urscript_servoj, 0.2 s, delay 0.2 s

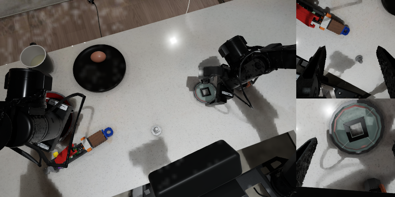R joints 7 98 -60 24 10 -49, 329 -264 54, 14 22 -96, 83 -56 0, 101. L joints -29 105 -123 79 12 -70, 360 199 221, 21 -8 -97, 67 -71 21, 66. Camera 186 51 718, 29 -13 -95, -41 -91 0
servoj([0.1211, 1.7040, -1.0493, 0.4142, 0.1809, -0.8531]) # right
rq_move(1) # right
servoj([-0.5095, 1.8293, -2.1523, 1.3828, 0.2136, -1.2222]) # left
rq_move(89) # left

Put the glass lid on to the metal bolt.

servoj([0.1322, 1.7281, -1.0460, 0.3886, 0.1757, -0.8421]) # right
rq_move(0) # right
rq_move(87) # left
